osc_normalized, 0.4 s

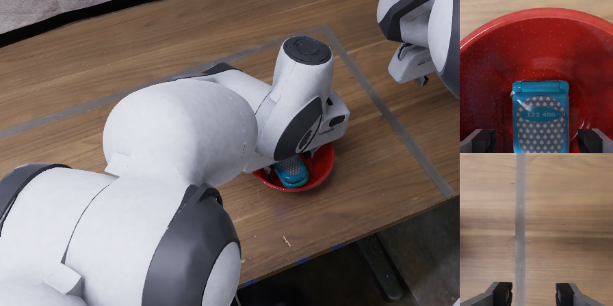R 473 -569 141, 0 0 -100, 0 -100 0, 36. L 465 -282 47, -1 1 -100, 1 -100 -1, 66. Camera 22 29 883, 50 -22 -84, -40 -92 0

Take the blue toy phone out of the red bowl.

[0.000, 0.000, 0.000, 0.000, 0.000, 0.000, 0.07, -0.005, 0.002, -0.057, 0.000, 0.000, 0.000, -0.73]
